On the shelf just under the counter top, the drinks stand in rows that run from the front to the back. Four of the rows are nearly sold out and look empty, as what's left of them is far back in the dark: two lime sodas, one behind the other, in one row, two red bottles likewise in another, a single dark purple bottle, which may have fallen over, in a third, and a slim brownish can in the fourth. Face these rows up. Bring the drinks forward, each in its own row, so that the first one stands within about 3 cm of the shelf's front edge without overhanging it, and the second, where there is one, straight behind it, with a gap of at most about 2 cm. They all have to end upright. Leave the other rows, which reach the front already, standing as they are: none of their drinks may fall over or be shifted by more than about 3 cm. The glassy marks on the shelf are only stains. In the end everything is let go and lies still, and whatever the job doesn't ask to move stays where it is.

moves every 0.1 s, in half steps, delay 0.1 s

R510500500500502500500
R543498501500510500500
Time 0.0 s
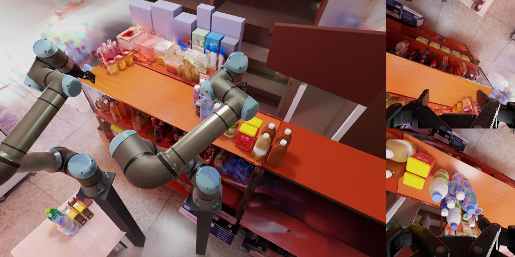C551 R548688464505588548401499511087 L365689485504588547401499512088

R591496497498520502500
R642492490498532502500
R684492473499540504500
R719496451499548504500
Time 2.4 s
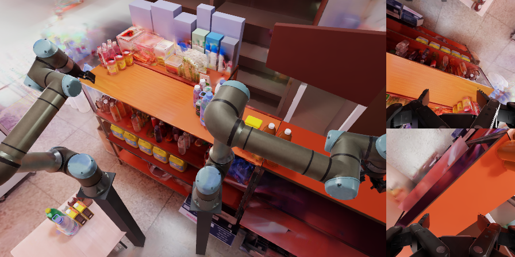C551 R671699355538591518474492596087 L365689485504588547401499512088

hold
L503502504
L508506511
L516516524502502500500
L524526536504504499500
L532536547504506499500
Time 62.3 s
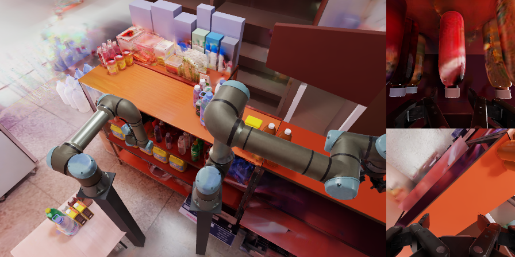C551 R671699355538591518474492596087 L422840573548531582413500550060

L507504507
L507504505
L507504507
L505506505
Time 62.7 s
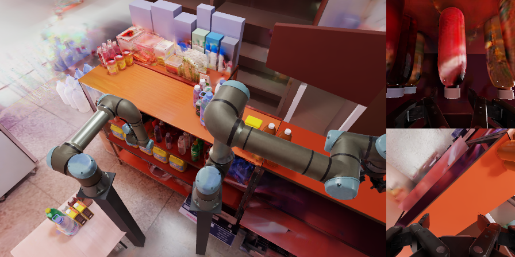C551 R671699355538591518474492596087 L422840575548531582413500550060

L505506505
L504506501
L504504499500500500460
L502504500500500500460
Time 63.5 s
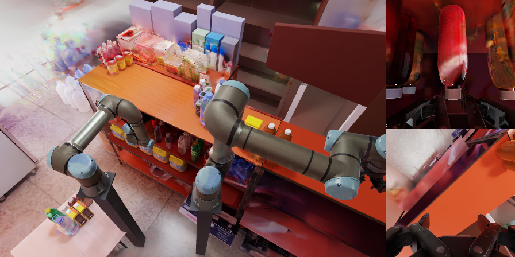C551 R671699355538591518474492596087 L423840576548530583413500550029

L502504498498500500471
L500504498
L500504498
L500504498
L500504500
L500492500
L500480498
L500480498
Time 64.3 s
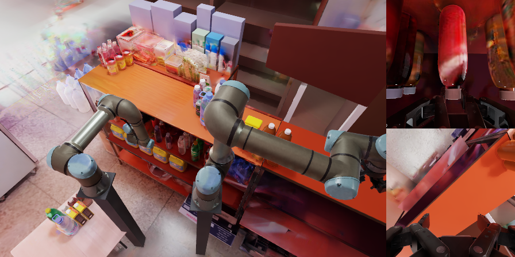C551 R671699355538591518474492596087 L423840575548531582413500550029

L500484502
L503492504
L503494504
L500494502
L500496502
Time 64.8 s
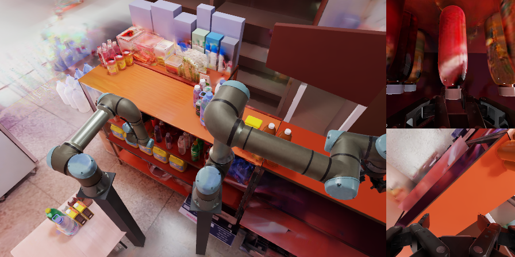C551 R671699355538591518474492596087 L423839575548531582413500550029

hold
hold
hold
L483502485500502500490
L443504441500508502490
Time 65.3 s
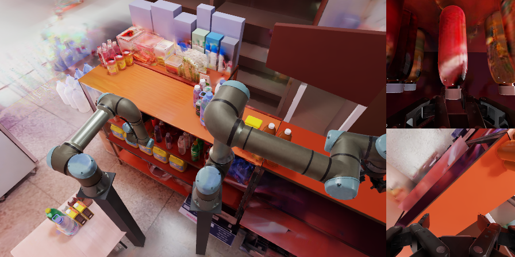C551 R671699355538591518474492596087 L423838575548531582413500550029

L395504380498516502490
L366494328498522502490
L370478307500524500490
L397468319502522500490
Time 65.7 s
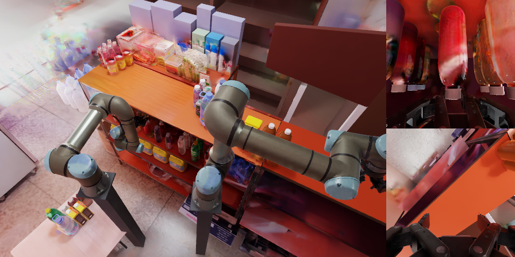C551 R671699355538591518474492596087 L406838553556532577419500559029

L436470373502514498490
L472484440500506500490
L493494485
hold
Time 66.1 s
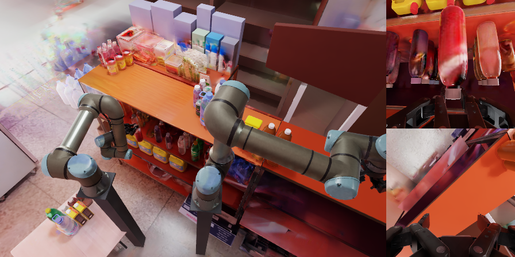C551 R671699355538591518474492596087 L395834533562531572424500565029

hold
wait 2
L479506520500496500490
L422516568500486500490
L344526623502472500490
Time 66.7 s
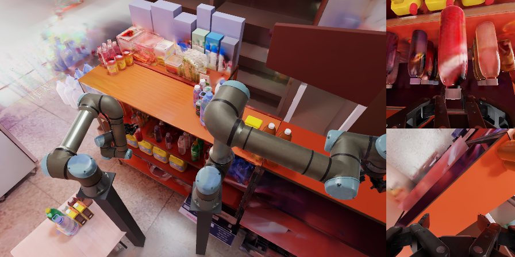C551 R671699355538591518474492596087 L393834535561531573423500564029

L286526649500464500490
L275520635500464500490
L328510590498476500490
L412504541500488500490
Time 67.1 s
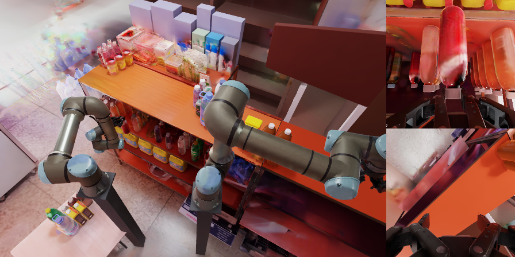C551 R671699355538591518474492596087 L358837559545531584412500547029

L477504506
hold
hold
hold
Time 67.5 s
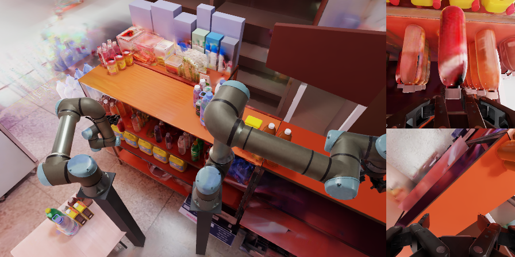C551 R671699355538591518474492596087 L351838562542531585410500544029

hold
L513498530
L543486586500498500490
L557478610
L541480574
L512490524
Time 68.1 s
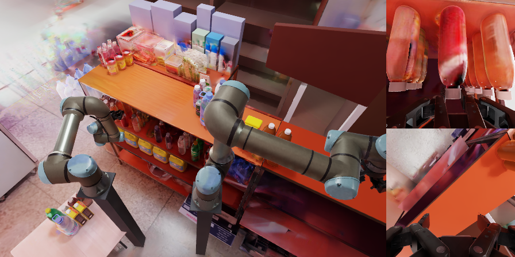C551 R671699355538591518474492596087 L358836575541531585410500544029

L500498500
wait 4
L497508507
L496520513
L496520511
L496522503
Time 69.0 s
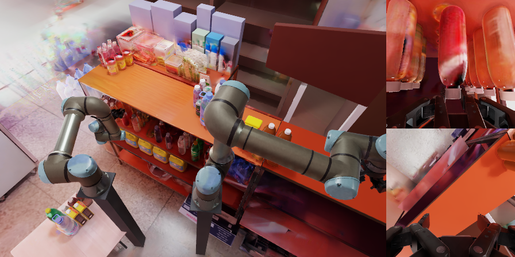C551 R671699355538591518474492596087 L358837577541531586410500544029

L498520498
L500522498
L500518498
L500512498500498500531
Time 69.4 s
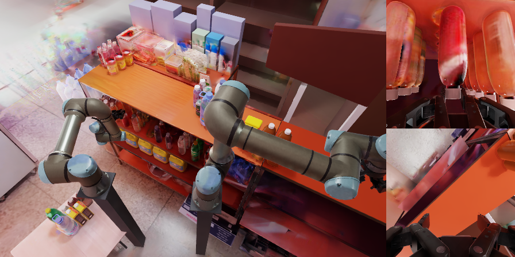C551 R671699355538591518474492596087 L358839578541531586410500544029

L500508498500498500531
L500504498500500500531
L502506498498502500523
L500504498500500500511
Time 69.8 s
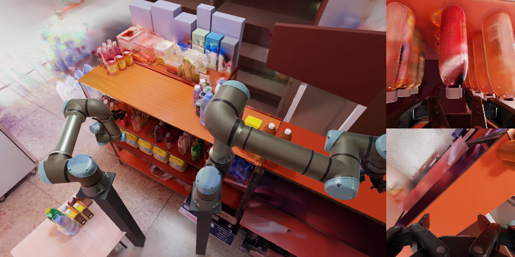C551 R671699355538591518474492596087 L358840578541531586410500543055

L498504498
hold
L502504500
hold
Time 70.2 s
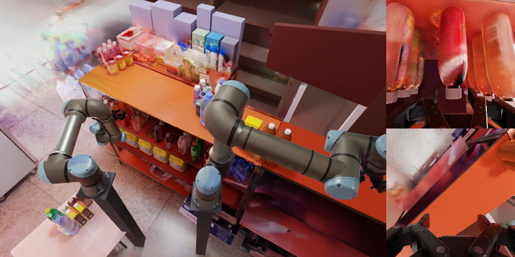C551 R671699355538591518474492596087 L358840577541530586410500543060

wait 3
L497490494
L496478488
L493468485
L490466488
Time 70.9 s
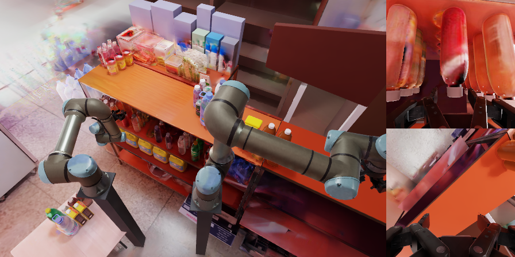C551 R671699355538591518474492596087 L358839576541531586410500543060

L490468488
L490466488
L492468487
L493480493
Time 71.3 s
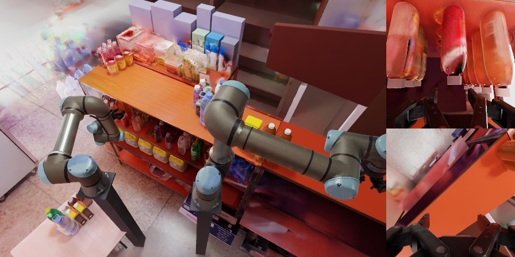C551 R671699355538591518474492596087 L357834574541531586410500543060

L496490499
L496496503
L496496501
L496496501
L498496500
hold
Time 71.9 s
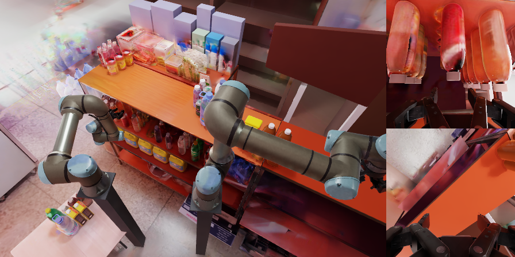C551 R671699355538591518474492596087 L356832573541531586410500543060

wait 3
L530508483498504500500
L601522434498512500500
L679536371496522501500
L714536322496526501500
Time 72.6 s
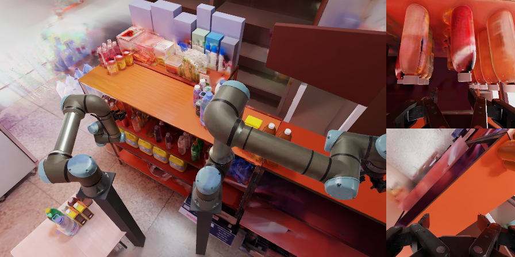C551 R671699355538591518474492596087 L366834566544531584412500547060

L689522318496526501500
L625508363498518502500
L557504432498510500500
L513504482
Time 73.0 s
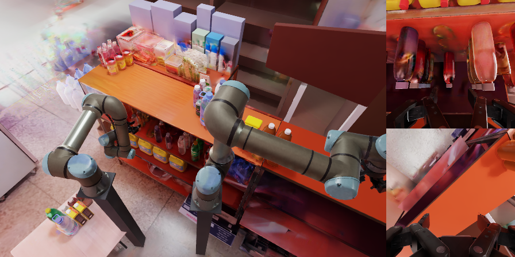C551 R671699355538591518474492596087 L396837539555533577419500559060

hold
hold
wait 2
L506506513
L525516551500496500500
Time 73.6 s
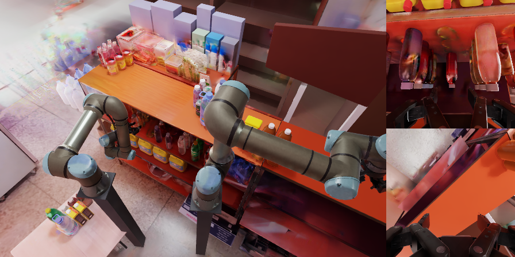C551 R671699355538591518474492596087 L397837538556533576419500559060

L551526601502490500500
L583528642502486500500
L604522663504486499500
L621510664504486499500
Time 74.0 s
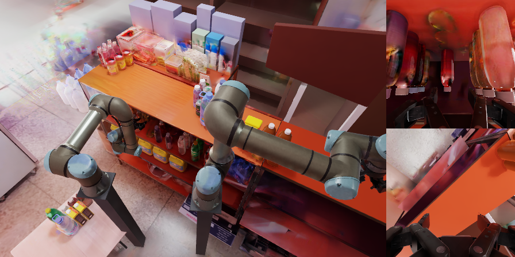C551 R671699355538591518474492596087 L406841556551532580416500554060

L622498646506486497500
L606490614504488497500
L573490571502492498500
L536496531
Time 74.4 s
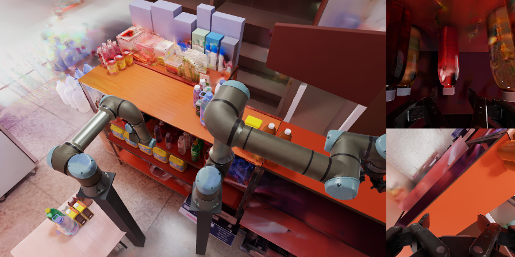C551 R671699355538591518474492596087 L426840581545529584412499547060

L511500506
hold
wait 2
L506502509
L511502516
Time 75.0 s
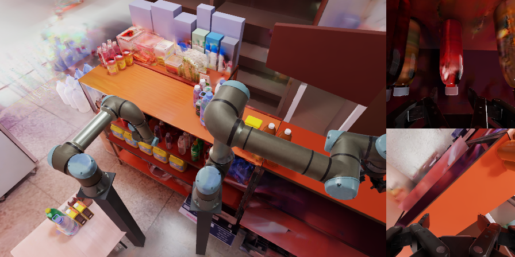C551 R671699355538591518474492596087 L429840584544529585411500546060

L514502522
L513502518
L511504518
L508502513
